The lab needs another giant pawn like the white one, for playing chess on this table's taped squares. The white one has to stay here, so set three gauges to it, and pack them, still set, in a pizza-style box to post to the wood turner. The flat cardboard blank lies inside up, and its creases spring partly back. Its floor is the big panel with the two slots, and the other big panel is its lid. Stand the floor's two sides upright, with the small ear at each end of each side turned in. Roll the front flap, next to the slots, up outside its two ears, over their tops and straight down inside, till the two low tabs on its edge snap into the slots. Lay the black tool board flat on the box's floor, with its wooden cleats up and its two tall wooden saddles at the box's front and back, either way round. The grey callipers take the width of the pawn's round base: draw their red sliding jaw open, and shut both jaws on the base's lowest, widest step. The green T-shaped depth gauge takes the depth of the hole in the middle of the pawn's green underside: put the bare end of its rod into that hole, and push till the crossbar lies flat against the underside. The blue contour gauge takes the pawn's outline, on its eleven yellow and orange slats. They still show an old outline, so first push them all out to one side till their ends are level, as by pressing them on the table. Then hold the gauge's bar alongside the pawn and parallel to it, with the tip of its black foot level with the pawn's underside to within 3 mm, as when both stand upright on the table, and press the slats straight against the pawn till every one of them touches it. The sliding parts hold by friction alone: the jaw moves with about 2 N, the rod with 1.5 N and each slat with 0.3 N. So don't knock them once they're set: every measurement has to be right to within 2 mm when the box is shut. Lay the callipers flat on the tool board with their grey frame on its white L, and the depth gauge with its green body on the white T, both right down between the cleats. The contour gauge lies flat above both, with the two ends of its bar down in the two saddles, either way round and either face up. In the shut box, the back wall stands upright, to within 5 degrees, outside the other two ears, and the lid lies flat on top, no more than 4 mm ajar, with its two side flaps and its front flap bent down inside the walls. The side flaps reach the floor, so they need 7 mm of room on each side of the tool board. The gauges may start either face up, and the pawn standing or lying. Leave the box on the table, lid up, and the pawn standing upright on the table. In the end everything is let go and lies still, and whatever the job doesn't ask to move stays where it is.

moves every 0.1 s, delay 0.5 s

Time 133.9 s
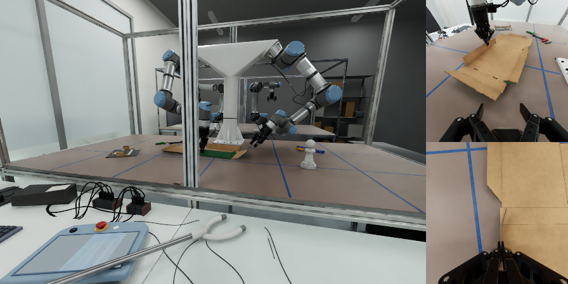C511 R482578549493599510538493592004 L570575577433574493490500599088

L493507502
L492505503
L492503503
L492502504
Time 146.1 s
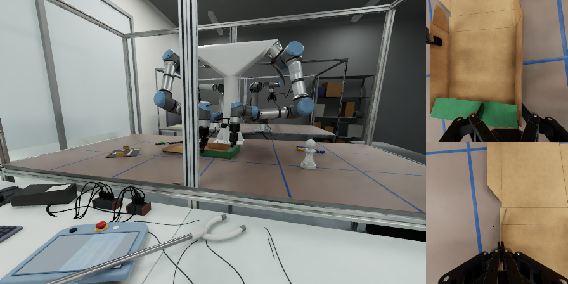C511 R482578549493599510538493592004 L538578576495599487536514592088

hold
L501500498
L501500498
hold
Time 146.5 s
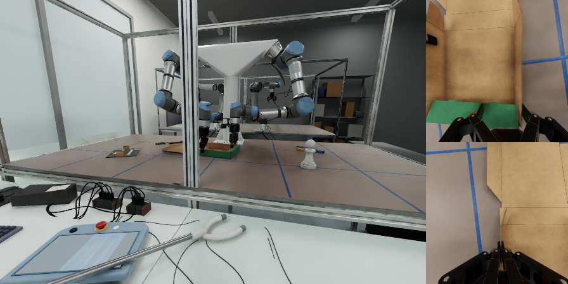C511 R482578549493599510538493592004 L538579576497600492537509592088

hold
hold
hold
L503499500502506499500
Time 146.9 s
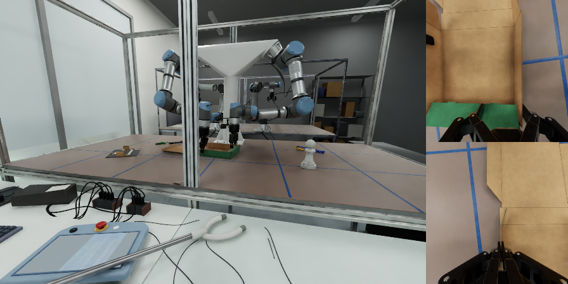C511 R482578549493599510538493592004 L538579576498600494538507592088

L506498500504513498500
L509497500507519496500
L511497501508523495500
L512497501509526494500
L512496501509527494500
L510497499507528495500
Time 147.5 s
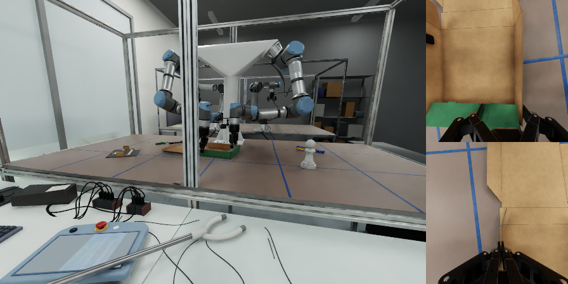C511 R482578549493599510538493592004 L538579576498600494539506592088

L509498497505528496500
L508499495504529497500
L507500494503529498500
L507500494502529499500
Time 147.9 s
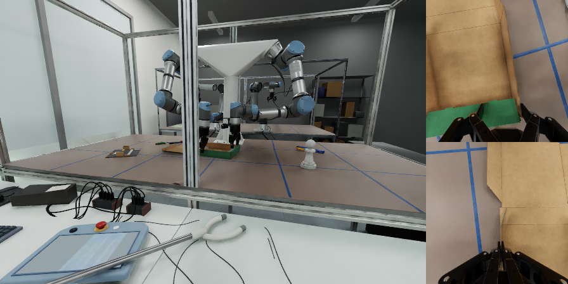C511 R482578549493599510538493592004 L541578576502600500555499583088

L507501493502529499500
L507501493501529499500
L507501493501529499500
L507501492501529498500
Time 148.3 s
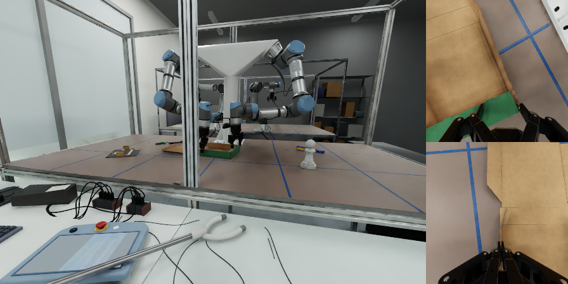C511 R482578549493599510538493592004 L543577575506600504573492568088

L508501492501529498500
L506502491501529500500
L504502491501529502500
L502502493500522502500
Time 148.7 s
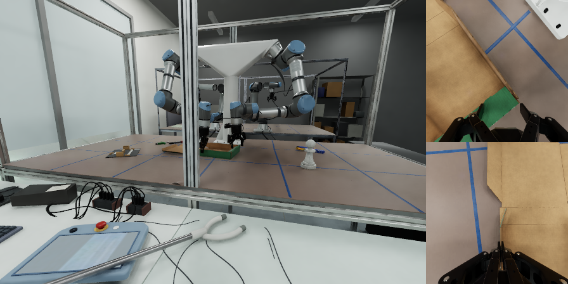C511 R482578549493599510538493592004 L545577573508600504587491548088

L501503493500521503500
L500503493500520503500
L500503493500518503500
L500503493500518503500
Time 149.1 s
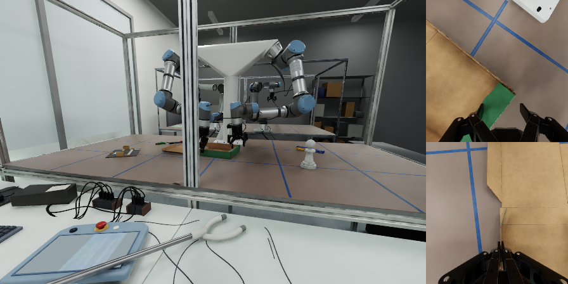C511 R482578549493599510538493592004 L547578571510599503596490526088

L500502493500517503500
L500502494501516503500
L500502494501515502500
L500502495501514502500
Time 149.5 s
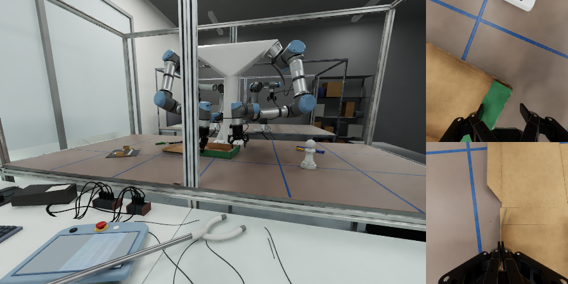C511 R482578549493599510538493592004 L547578569508600501599492508088

L500502496500513502500
L500502496500511502500
L500502496500511502500
L500502497500510502500
